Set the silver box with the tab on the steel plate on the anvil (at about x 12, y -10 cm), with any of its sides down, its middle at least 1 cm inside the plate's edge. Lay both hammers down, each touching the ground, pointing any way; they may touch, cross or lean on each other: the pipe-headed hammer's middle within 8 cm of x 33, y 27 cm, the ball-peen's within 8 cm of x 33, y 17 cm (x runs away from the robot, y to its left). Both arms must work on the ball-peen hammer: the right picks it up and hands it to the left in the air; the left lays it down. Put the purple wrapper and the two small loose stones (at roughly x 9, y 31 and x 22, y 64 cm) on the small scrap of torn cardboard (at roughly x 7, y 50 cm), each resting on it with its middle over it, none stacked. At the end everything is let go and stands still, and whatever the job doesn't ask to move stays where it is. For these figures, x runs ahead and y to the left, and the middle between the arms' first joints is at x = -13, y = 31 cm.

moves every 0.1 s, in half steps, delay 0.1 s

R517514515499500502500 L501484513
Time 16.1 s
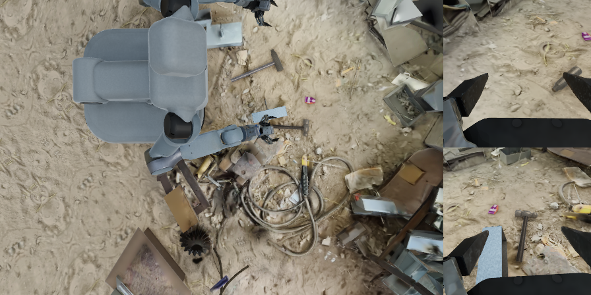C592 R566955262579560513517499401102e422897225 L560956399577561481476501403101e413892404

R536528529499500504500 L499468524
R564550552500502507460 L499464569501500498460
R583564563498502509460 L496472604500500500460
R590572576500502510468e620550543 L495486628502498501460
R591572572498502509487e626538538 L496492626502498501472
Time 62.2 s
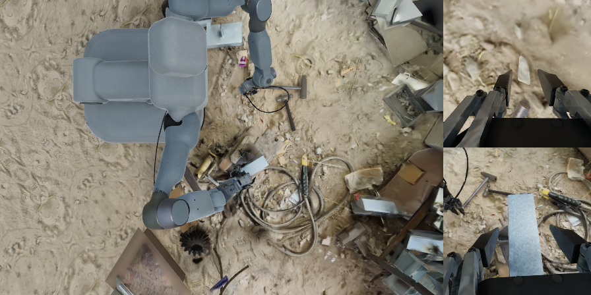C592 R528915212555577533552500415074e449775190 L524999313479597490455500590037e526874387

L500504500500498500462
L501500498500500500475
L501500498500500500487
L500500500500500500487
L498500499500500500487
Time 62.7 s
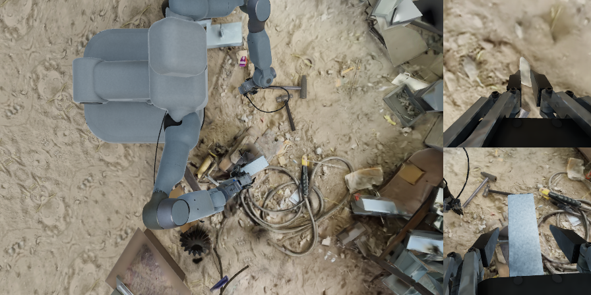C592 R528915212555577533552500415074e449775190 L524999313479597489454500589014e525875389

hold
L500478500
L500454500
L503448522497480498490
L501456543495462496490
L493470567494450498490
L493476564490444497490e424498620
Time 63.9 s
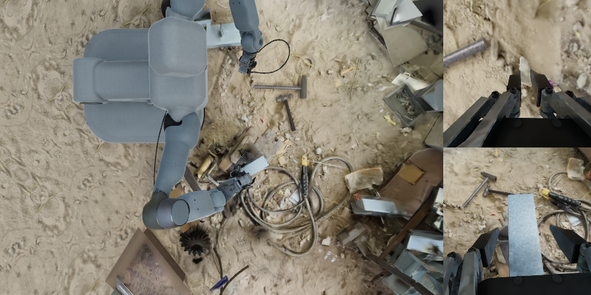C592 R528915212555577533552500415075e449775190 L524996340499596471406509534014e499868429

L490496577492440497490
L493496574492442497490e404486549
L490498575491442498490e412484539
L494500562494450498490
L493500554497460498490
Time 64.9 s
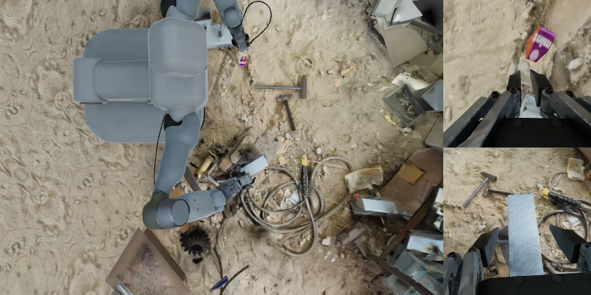C592 R528915212555577533552500415075e449775190 L522995366524592470408512463014e471862444

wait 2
L502516501
L502532501
L498538499
L497536500
L497526500
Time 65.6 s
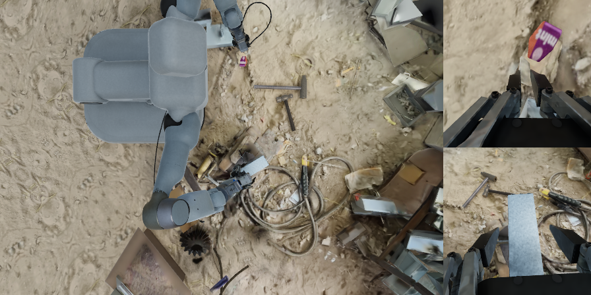C592 R528915212555577533552500415075e449775190 L523999366525592470408512462014e472865443

L496518499
L496510499500500500514
L495506496500500500506
L495504496
L495504496
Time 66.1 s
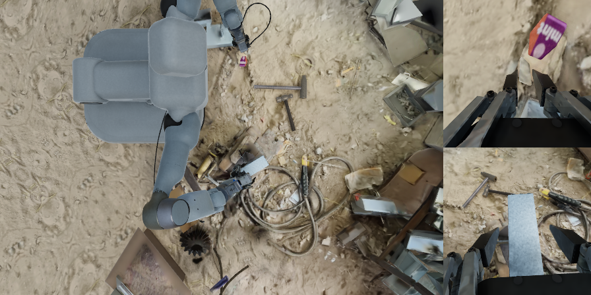C592 R528915212555577533552500415075e449775190 L523999366525592470408513462021e473867442

L497502498
L497502498
L497502498
hold
hold
hold
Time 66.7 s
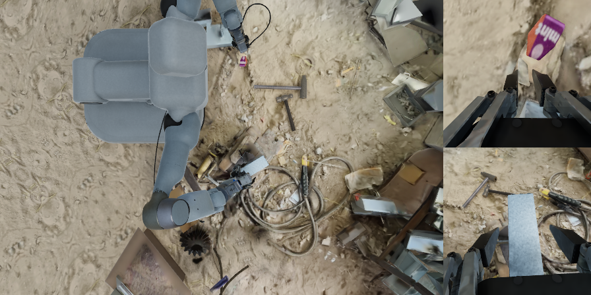C592 R528915212555577533552500415075e449775190 L523999366525592470408512462020e473867442

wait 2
L500502500
L500504500500500500480
L500502500500500500480
L498502499500500500487
L498500499500500500487
L498500499500502500487
hold
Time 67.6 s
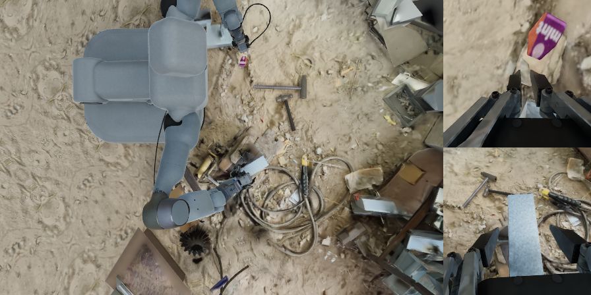C592 R528915212555577533552500415075e449775190 L523999366525592470408513462014e473867442

hold
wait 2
L498496499
L500492497
L498492496
L498494496
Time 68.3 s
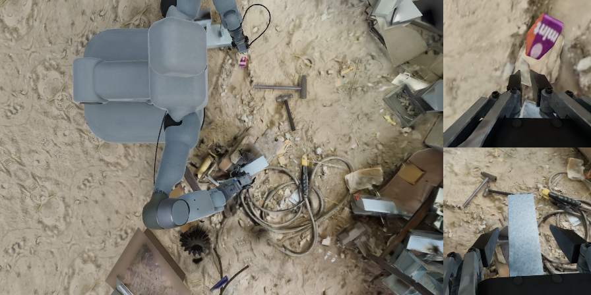C592 R528915212555577533552500415075e449775190 L522999365525592469408512463014e473867442

L500498497
L500502500
L500504503500498500514
L500504500500498500507
L502502501
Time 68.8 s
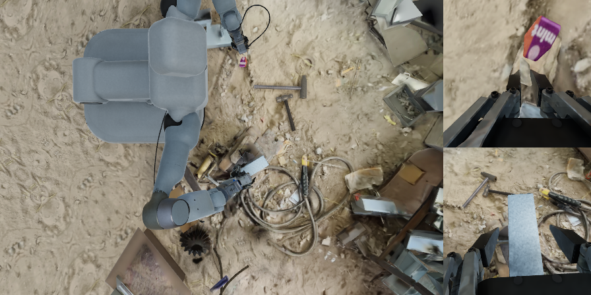C592 R528915212555577533552500415075e449775190 L522999364525592470408512463018e473867442

hold
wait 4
L503478502
L503458502500498500500
L513456517499474504523
L519466529500454507523
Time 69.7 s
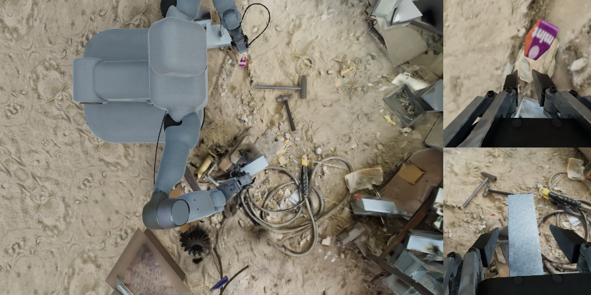C592 R528915212555577533552500415075e449775190 L522999366525592471410511458024e471865443

L520480540498442509516
L521486545497434510500
L524492552499432512500
L525492551499432512500
L526494549499432512500
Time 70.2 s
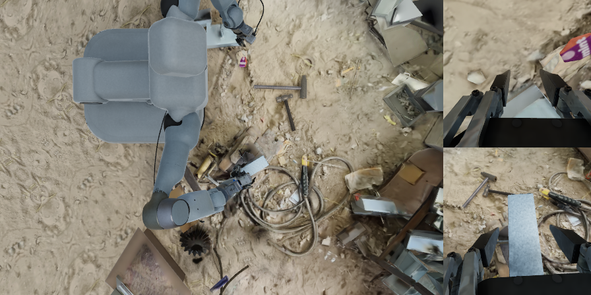C592 R528915212555577533552500415075e449775190 L527995378528595486449503414043e466864444

L525496543497432510500
L528498546497432510500
L528500550499432512500
L530498550500432510500
L530498550500432510500
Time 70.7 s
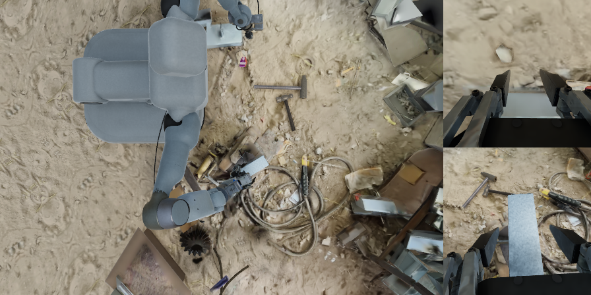C592 R528915212555577533552500415075e449775190 L533995390520598501511499401043e464869442

L526500542498442509500
L526500536500452507500e494530481
L520500527499466504500e493524485
L513500517499478502500
L505500511502490501500
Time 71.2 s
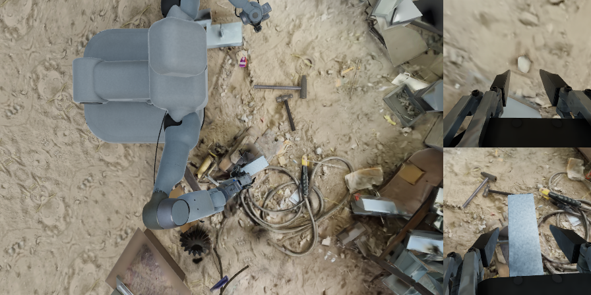C592 R528915212555577533552500415075e449775190 L537995399511599507553500415043e464875438

hold
hold
hold
hold
L502522494500496500500
L501544488500492500500
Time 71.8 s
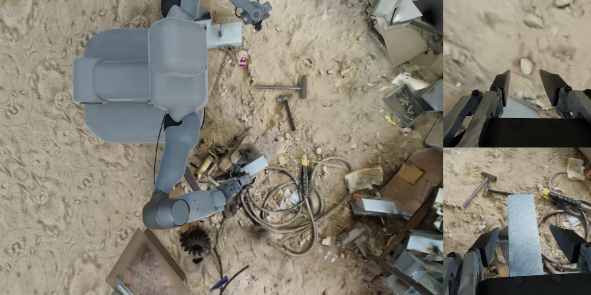C592 R528915212555577533552500415075e449775190 L537996399510599508556501417043e464876437

L499552492
L497552498500498500500
L496540502
L494526501
L498512503500500500465
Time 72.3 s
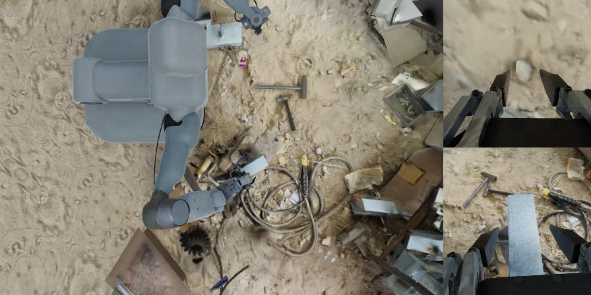C592 R528915212555577533552500415075e449775190 L538999398510599508559500419043e465882433

L500506500500500500465
L498504499500500500476
L498502499500500500486
L498502499500500500486
L498502499500500500486
L501478498
L504454495
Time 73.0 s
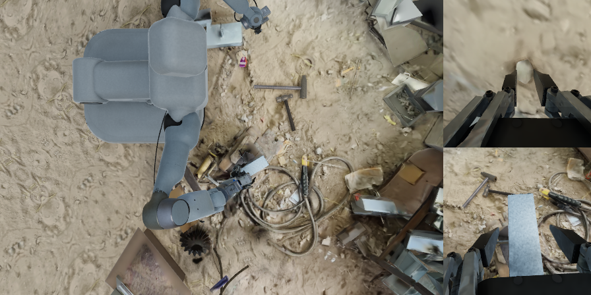C592 R528915212555577533552500415075e449775190 L537999398510599508559500419023e465883432

L531436471496488495490
L557432445494476491490
L543436415489468487490
L515440399488464486490
L456458401488466489490e452530477
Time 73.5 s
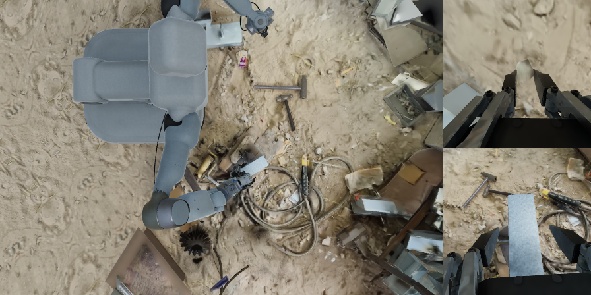C592 R528915212555577533552500415075e449775190 L545992387515599507574493433023e465884431

L421470405488468489490e431526482
L389488418489474495490
L383496426491478496490
L401516445494484495490
L414534454494490498490
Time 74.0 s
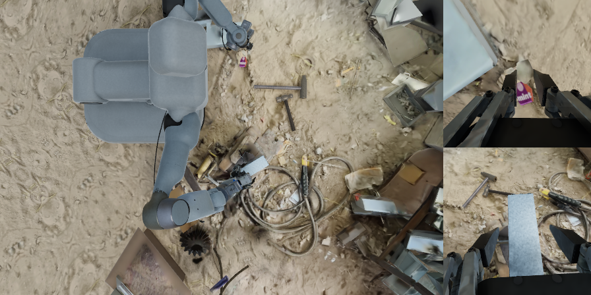C592 R528915212555577533552500415075e449775190 L524988367522598504588482456023e450888427

L451538479e453516476
L477536491e467518474
L499520502
L501506506
hold
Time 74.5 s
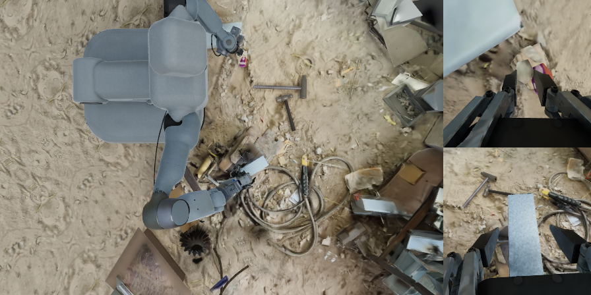C592 R528915212555577533552500415075e449775190 L515996363522598503590481460023e442892423

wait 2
L502516497498498499490
L504532495500494500490
L498538499
L500532500
L499524502e489510485
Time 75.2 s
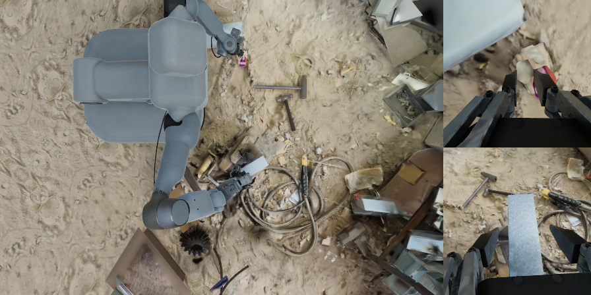C592 R528915212555577533552500415075e449775190 L515999362522597504591481462023e441894420

L498516499e486508485
L500508500500498500514
L500504503501500498507
hold
hold
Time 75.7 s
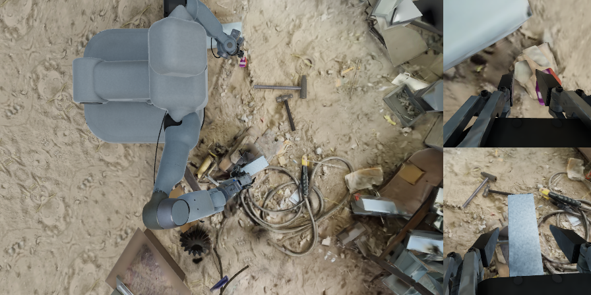C592 R528915212555577533552500415075e449775190 L516999362522597504590481462030e440895418

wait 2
L500470500
L500440500
L504440498
L505454496
L503476500e490498500
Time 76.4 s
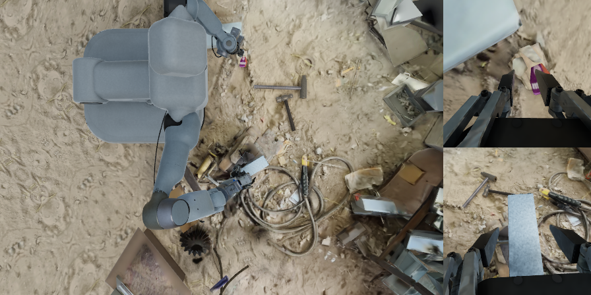C592 R528915212555577533552500415075e449775190 L515995362522597504590481462030e439893420

L503490500e489502495
hold
hold
hold
hold
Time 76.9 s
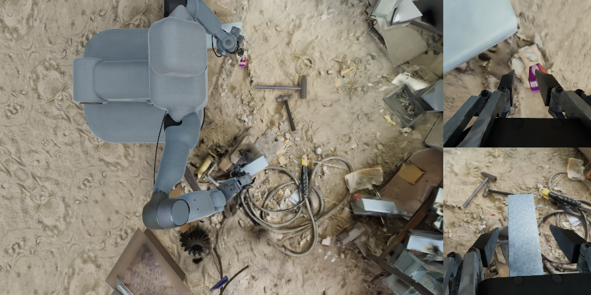C592 R528915212555577533552500415075e449775190 L515993362522597504590481462030e438893420

hold
hold
hold
hold
hold
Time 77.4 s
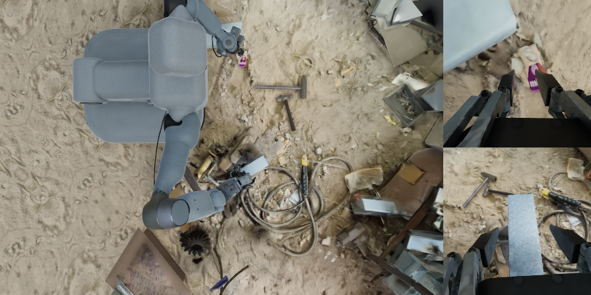C592 R528915212555577533552500415075e449775190 L515993362522597504590481462030e438893420

hold
hold
hold
hold
hold
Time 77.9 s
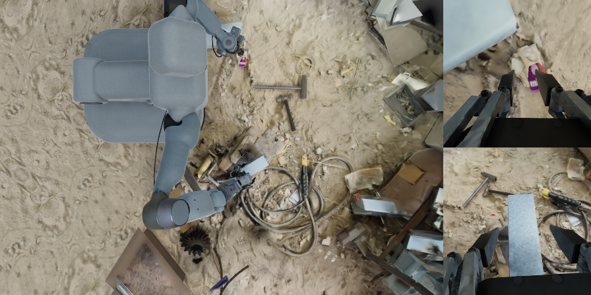C592 R528915212555577533552500415075e449775190 L515993362522597504590481462030e438893420

done
